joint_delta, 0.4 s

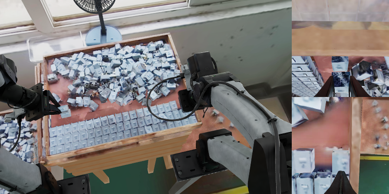R joints 0 56 24 -39 0 0, 188 -231 41, 31 0 -95, 0 -100 0, 0. L joints 10 95 52 -51 27 -81, 255 196 50, 1 -46 -89, 100 2 0, 19. Camera -116 -6 737, 45 -11 -88, -22 -97 1

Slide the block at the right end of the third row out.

R499492492515497499500 L501501500495501501488
